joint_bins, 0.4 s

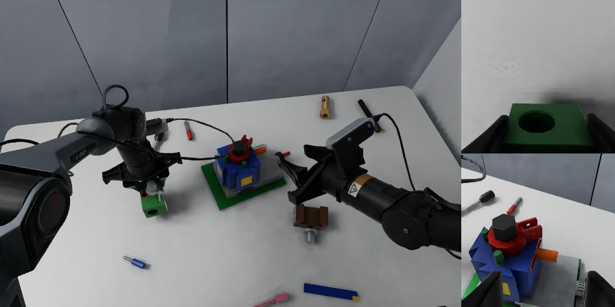R joints 33 80 -25 11 -24 -8, 316 -123 201, 78 44 -44, 48 -88 -2, 52. L joints -17 121 -81 0 53 -28, 382 183 59, 0 0 -100, 17 -99 0, 49. Camera 10 48 710, 55 -8 -83, -14 -99 0

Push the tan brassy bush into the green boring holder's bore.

118 156 106 156 122 115 135 128 128 128 128 128 128 12
